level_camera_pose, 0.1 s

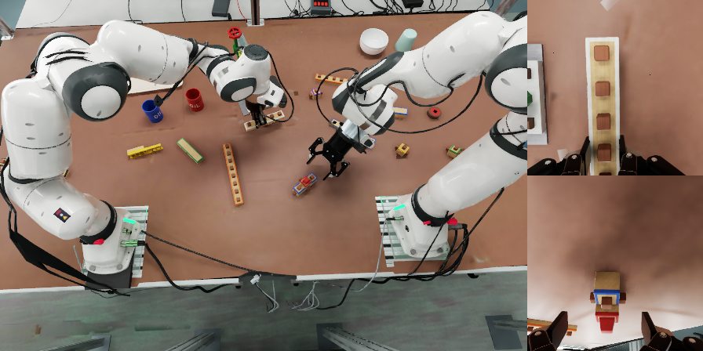R 180 966 426, -54 71 -45, 65 0 -76, 80. L -35 970 636, -1 100 -1, 39 0 -92, 32. Camera 1030, -1 92 39, 100 1 0
R545742357446571455565500424080 L491743409499600499539500408032

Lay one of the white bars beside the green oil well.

R545742356446571455565500424080 L494748412500600499536499407000
